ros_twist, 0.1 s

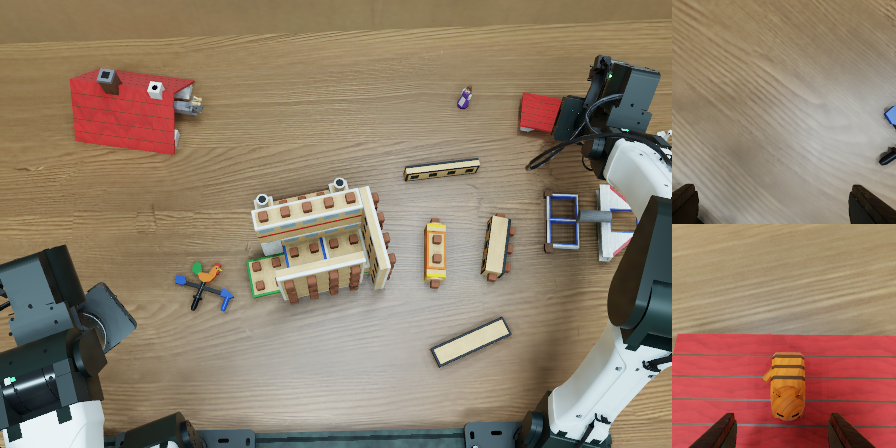R 511 -379 88, 67 -15 -73, -23 -97 -2, 38. L 162 343 198, 30 33 -90, 64 -77 -7, 60. Camera 34 36 906, 34 -1 -94, -3 -100 0

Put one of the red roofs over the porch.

right_twist: {linear: {x: 0.001, y: -0.016, z: 0.004}, angular: {x: 0.00, y: 0.00, z: 0.00}}
right_gripper: {position: 0.039}
left_twist: {linear: {x: 0.036, y: 0.112, z: -0.019}, angular: {x: -0.10, y: -0.23, z: 0.00}}
left_gripper: {position: 0.061}
